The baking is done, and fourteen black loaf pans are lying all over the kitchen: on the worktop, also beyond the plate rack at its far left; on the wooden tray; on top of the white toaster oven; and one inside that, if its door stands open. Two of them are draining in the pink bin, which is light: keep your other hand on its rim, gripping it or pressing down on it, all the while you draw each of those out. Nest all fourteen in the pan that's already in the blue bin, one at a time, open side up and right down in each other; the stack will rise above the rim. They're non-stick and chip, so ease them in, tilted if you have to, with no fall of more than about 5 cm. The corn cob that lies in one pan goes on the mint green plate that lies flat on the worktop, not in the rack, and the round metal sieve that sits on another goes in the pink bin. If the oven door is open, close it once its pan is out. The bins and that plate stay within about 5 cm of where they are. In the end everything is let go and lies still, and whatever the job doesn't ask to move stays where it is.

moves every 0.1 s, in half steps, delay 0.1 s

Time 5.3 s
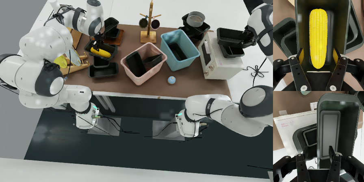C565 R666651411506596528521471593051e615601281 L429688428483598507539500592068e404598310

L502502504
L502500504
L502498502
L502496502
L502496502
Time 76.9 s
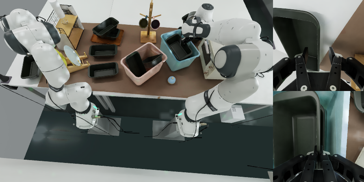C565 R600702452496599516593497537020e603597330 L287718429480590461593530521049e375614373

R499512492502500498517
R499488488
R499462486
R494432484
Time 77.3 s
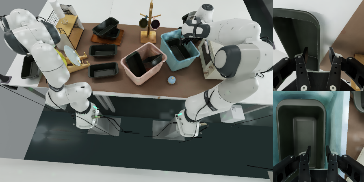C565 R600702452496599517593497537038e603596328 L287718429480590461593530521049e375614373

R492410483
R475402474498494496500
R461406468497492494500
R440424462497486492500
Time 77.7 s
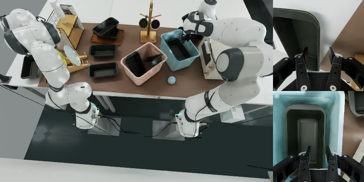C565 R597690451496598518592497539038e603595324 L287718429480590461593530521049e375614373

R427442457497484492500
R421458456497482490500
R421466454497482490500
R423470453497482488500
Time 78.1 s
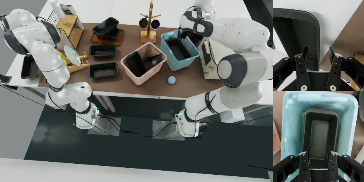C565 R586683447495598517588496547038e602595319 L287718429480590461593530521049e375614373

R425470451497482488500
R427470451499482488500
R427468451499482486500
R429468453501482486500
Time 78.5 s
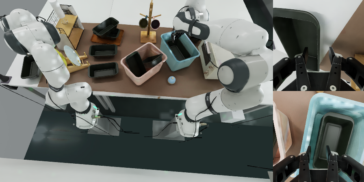C565 R572680442495599516582495556038e601595316 L287718429480590461593530521049e375614373

R429468453501484486500
R427472455501484486500
R427474455501484486500
R427478457501484488500
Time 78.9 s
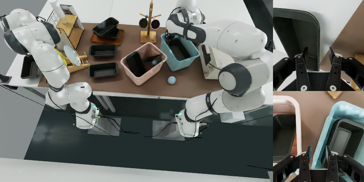C565 R556677435496599516574493566038e600595313 L287718429480590461593530521049e375614373

R427480457501484488500
R430484459503484486500
R430486459503486486500
R428488459503486486500
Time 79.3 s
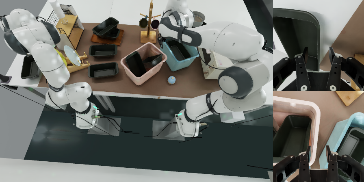C565 R544676430496599516567491573038e599595312 L287718429480590461593530521049e375614373

R426488461503484488500
R424488465503484488504
R424490467503484488500
R423494471503484486505
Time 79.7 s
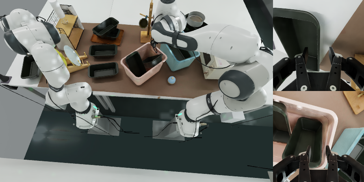C565 R531675423496599517559489580040e597595312 L287718429480590461593530521049e375614373

R419496474503484486500
R417496474503484486500
R415496476503484488500
R415496476503486488500
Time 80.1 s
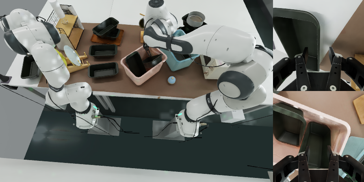C565 R518675417498598517549486586043e595595314 L287718429480590461593530521049e375614373

R417496476503486488500
R415496476503486488500
R415494476505484487500
R413494476505484489500
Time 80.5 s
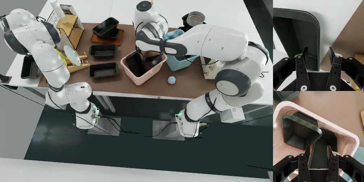C565 R504675412498598518540484590043e592596317 L287718429480590461593530521049e375614373

R413494476505484489500
R413494476505484489500
R413494478505486489500
R411496479507486489500
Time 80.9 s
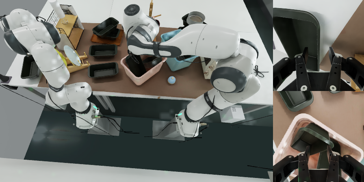C565 R491675406498598519529482594043e588597322 L287718429480590461593530521049e375614373

R411498479507486489500
R409506479507486489500
R409512479507486489500
R412524481507486491500
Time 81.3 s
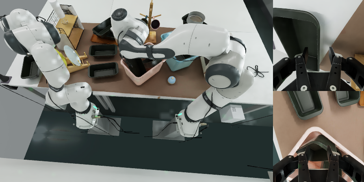C565 R478675401498598521519480596043e583599328 L287718429480590461593530521049e375614373

R414532482507486491500
R420544484507488491500
R422550486507488493500
R424554487507490493500
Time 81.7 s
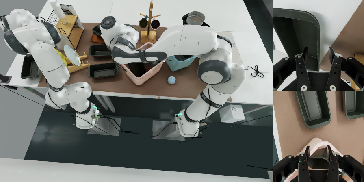C565 R466681396498598521508479597043e576602334 L287718429480590461593530521049e375614373

R423558490510490495500
R421558490510490497500
R418560488510490497500
R418560488510488497500
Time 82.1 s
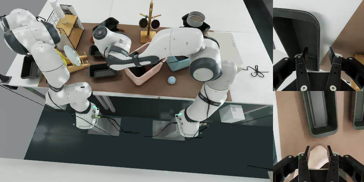C565 R456690392499597522500478597043e569607339 L287718429480590461593530521049e375614373

R416560488510488499500
R417562490510488499500
R417562490510490499500
R438542498510494499500
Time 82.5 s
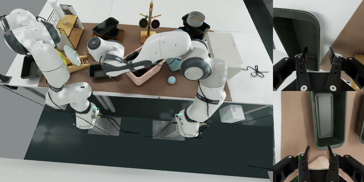C565 R445701387498597523490477597043e561614343 L287718429480590461593530521049e375614373

R442540504510496499505
R447536509512496501505
R451536509512496501500
R459526510512498501500
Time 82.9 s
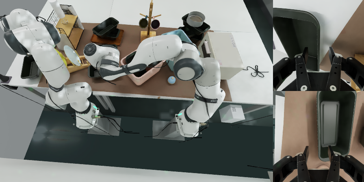C565 R438708385497597523486477596048e555619345 L287718429480590461593530521049e375614373

R465526511510500501500
R469522515510502501500
R474522517512502501500
R476520518512502501500
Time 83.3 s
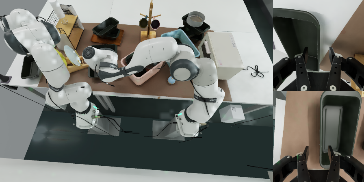C565 R435712384497597523485477596048e553622346 L287718429480590461593530521049e375614373

R476520516512502501500
R476518516510502501500
R477516514510502501500
R477516514512502501500
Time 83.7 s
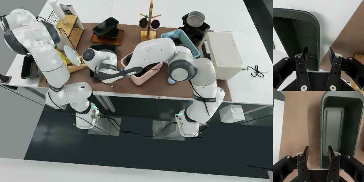C565 R434715384497597523484476596048e551624346 L287718429480590461593530521049e375614373

R479510516512502501500
R481506516512502501500
R483500516510502501500
R485498516510502501500
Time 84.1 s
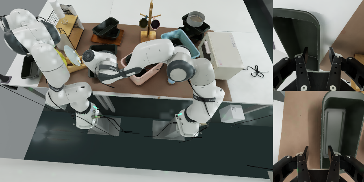C565 R433717384497597524483476596048e550625347 L287718429480590461593530521049e375614373

R485498516510502501500
R485498516510502501500
R487500511510504501500
R491502507506502499500
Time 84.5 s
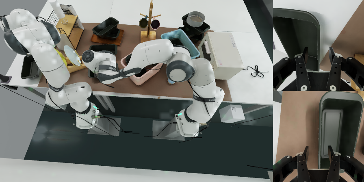C565 R432716386496596527484473595048e549626346 L287718429480590461593530521049e375614373

R496502502
hold
R504498504
R506496501
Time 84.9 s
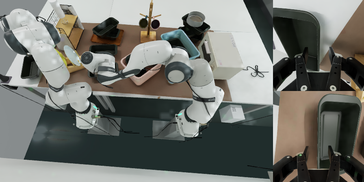C565 R431717386496596528484472595048e548627346 L287718429480590461593530521049e375614373

R506498499
R506498499
R506498497
R504498498
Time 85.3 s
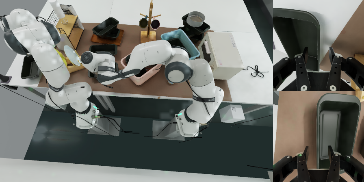C565 R431717386497596528484472595048e548627346 L287718429480590461593530521049e375614373

R504498498
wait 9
R503516506
R501536512
R500552516
R498566520
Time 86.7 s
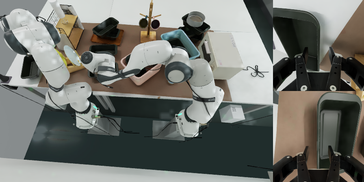C565 R432718387498596528484472595048e548627346 L287718429480590461593530521049e375614373

R494572523
R490572521
R488554517500500504488
R487538511501500506488
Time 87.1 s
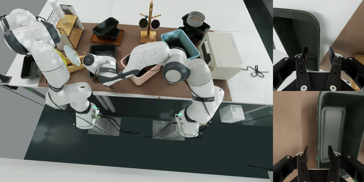C565 R433725389499596528483472595048e547630348 L287718429480590461593530521049e375614373

R487522507501500506489
R487514507
R489512507501500506464
R489514507500500504464
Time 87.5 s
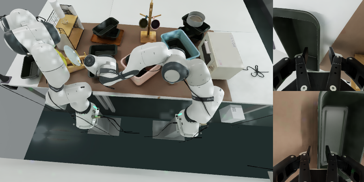C565 R432727389499596528483473595035e546631348 L287718429480590461593530521049e375614373

R491514507500500504465
R494514505500500502483
R496512502500500502491
R498512502500500500491
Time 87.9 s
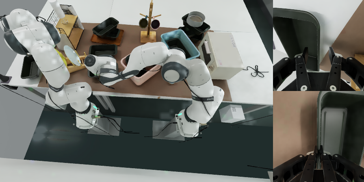C565 R431728390497596528484472595009e546631349 L287718429480590461593530521049e375614373

R498486500500500500491
R500460498
R500432498
R500406498
R503382494
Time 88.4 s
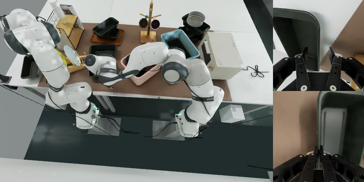C565 R431726391496596529485471595009e546631348 L287718429480590461593530521049e375614373

R509370489
R513368485495498494491
R512370481493496495491
R514376481491496495491
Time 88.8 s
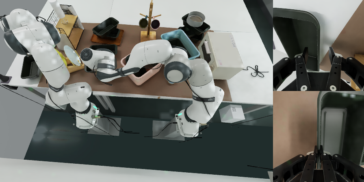C565 R430709393496595532486468594009e548627346 L287718429480590461593530521049e375614373

R512378479491496495491
R516380478491498495491
R518380478489498495491
R526380479489500495491
